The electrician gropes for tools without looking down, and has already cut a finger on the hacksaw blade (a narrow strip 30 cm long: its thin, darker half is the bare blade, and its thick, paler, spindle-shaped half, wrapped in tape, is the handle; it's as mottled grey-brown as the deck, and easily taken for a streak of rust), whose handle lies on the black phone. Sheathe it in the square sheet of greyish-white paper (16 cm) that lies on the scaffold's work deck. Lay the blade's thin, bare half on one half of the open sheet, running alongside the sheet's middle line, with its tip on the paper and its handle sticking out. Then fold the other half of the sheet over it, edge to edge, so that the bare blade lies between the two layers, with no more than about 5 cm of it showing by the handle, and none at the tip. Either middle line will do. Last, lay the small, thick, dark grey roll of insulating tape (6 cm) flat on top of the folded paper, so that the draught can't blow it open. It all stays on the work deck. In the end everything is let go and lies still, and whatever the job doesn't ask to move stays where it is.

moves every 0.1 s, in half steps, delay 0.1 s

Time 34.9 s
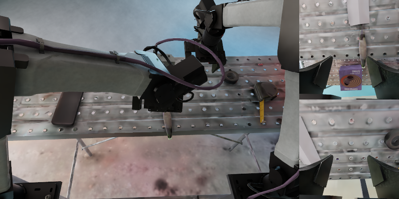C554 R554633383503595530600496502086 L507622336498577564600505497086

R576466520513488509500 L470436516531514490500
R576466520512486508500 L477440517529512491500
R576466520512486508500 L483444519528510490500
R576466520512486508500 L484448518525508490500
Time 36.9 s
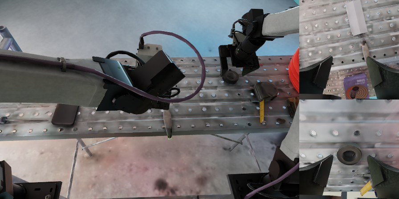C554 R588643389500594534600498505086 L500612337510563577599501487086

R494524500503494506500
R496516502504494504500
R496510499504494504500
R496510499503494506500
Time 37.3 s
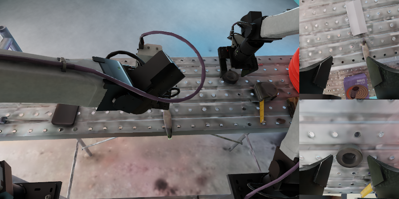C554 R588645389500594534600498505086 L500612337510563577599501487086

R496510496503494506500
R496510496503494506500
R497508497503494506500
R499500501503496503500
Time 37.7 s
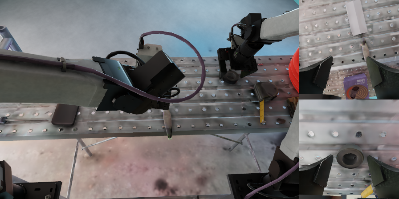C554 R587646388499594534600499506086 L500612337510563577599501487086

R500496506
R499496504
hold
hold
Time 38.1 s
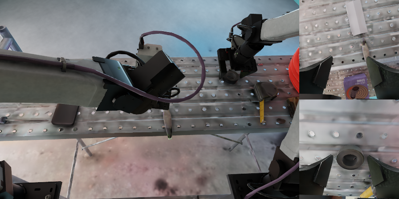C554 R587647389497593536600500508086 L500612337510563577599501487086

hold
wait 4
R500498500500500500460
R500498500500500500460
R500496500500500500460
